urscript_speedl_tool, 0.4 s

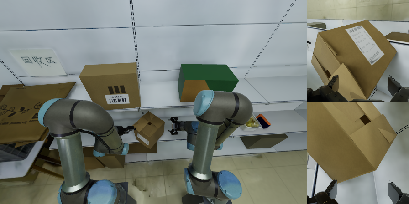R 132 914 584, -53 69 49, 3 -57 82, 88. L -185 900 523, 59 69 41, -77 64 2, 87. Camera 1123, 0 72 69, 100 1 0

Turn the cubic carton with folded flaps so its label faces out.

speedl(in_tool([0.020, -0.025, -0.013, 0.03, -0.08, 0.23]), a=5) # right
rq_move(0) # right
speedl(in_tool([-0.042, 0.006, 0.003, 0.04, -0.06, -0.23]), a=5) # left
rq_move(2) # left
